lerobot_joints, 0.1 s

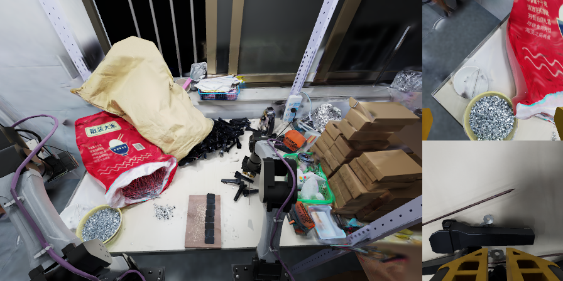R joints -5 121 93 -58 -5 25, 413 -249 51, 7 8 -99, -49 -87 -10, 10. L joints 42 81 106 -78 0 0, 236 443 354, 46 41 -79, 67 -74 0, 93. Camera -91 -50 827, 69 -1 -72, -3 -100 -1
{"right_j1.pos": -4.8, "right_j2.pos": 120.7, "right_j3.pos": 92.6, "right_j4.pos": -58.5, "right_j5.pos": -5.0, "right_j6.pos": 25.0, "right_grip.pos": 10, "left_j1.pos": 42.0, "left_j2.pos": 80.6, "left_j3.pos": 106.1, "left_j4.pos": -77.7, "left_j5.pos": 0.1, "left_j6.pos": 0.1, "left_grip.pos": 100}

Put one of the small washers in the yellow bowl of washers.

{"right_j1.pos": -2.2, "right_j2.pos": 114.3, "right_j3.pos": 96.2, "right_j4.pos": -68.5, "right_j5.pos": -7.7, "right_j6.pos": 20.2, "right_grip.pos": 3, "left_j1.pos": 42.0, "left_j2.pos": 80.6, "left_j3.pos": 106.1, "left_j4.pos": -77.7, "left_j5.pos": 0.1, "left_j6.pos": 0.1, "left_grip.pos": 100}
